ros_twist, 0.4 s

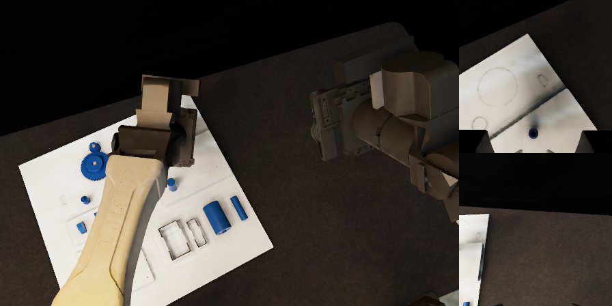R 333 -248 220, 74 0 -67, 0 -100 1, 73. L 449 -11 66, 44 -26 -86, -51 -86 1, 26. Camera 162 16 756, 34 -16 -93, -40 -92 1

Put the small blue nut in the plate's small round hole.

right_twist: {linear: {x: 0.000, y: 0.000, z: 0.000}, angular: {x: 0.00, y: 0.00, z: 0.00}}
right_gripper: {position: 0.073}
left_twist: {linear: {x: 0.027, y: -0.010, z: -0.037}, angular: {x: 0.01, y: 0.02, z: -0.01}}
left_gripper: {position: 0.026}
